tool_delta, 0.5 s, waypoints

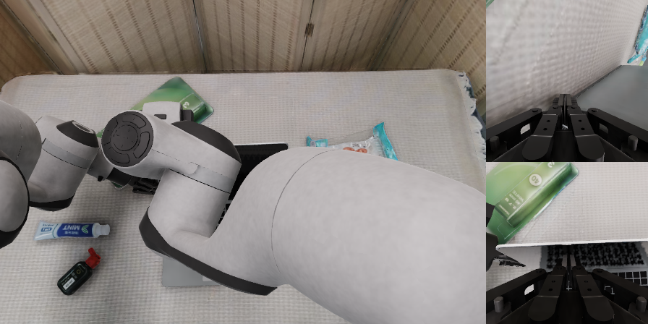R -150 671 301, 1 95 32, 100 0 -1, 1. L -217 835 294, 76 61 -23, 65 -76 11, 1. Camera 863, -3 91 41, 100 3 0

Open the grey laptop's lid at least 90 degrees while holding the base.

R509503503500495499499 L521497497502502500499
